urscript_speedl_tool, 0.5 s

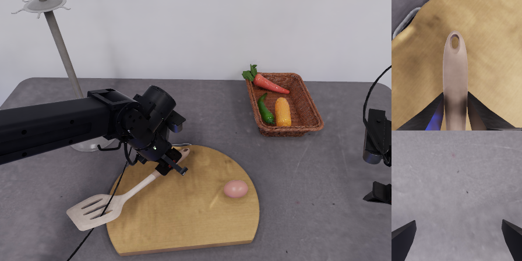R 339 449 319, -13 97 20, 39 -14 91, 88. L -66 531 418, 28 92 27, 71 -1 -70, 23. Camera 622, 0 71 71, 100 0 0

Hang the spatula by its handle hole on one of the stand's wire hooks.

speedl(in_tool([0.000, 0.000, 0.000, 0.00, 0.00, 0.00]), a=5) # right
rq_move(0) # right
speedl(in_tool([0.000, -0.006, -0.011, 0.04, 0.06, -0.01]), a=5) # left
rq_move(255) # left
